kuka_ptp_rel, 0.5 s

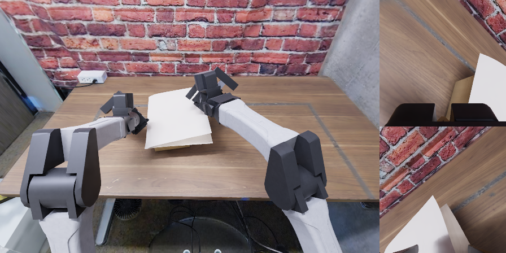R joints 27 141 129 -17 25 51, 624 17 136, 90 -3 -44, -29 -78 -56, 74. L joints 1 125 88 -1 -3 -41, 578 243 53, 79 7 -60, 45 -74 50, 0. Camera 28 47 610, 70 1 -72, 1 -100 -1

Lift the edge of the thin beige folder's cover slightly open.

R: PTP_REL {A1 0.10, A2 0.34, A3 2.01, A4 -1.42, A5 0.19, A6 0.07}
R: GRIP(73.9)
L: PTP_REL {A1 -0.02, A2 0.03, A3 0.05, A4 -0.02, A5 -0.01, A6 -0.01}
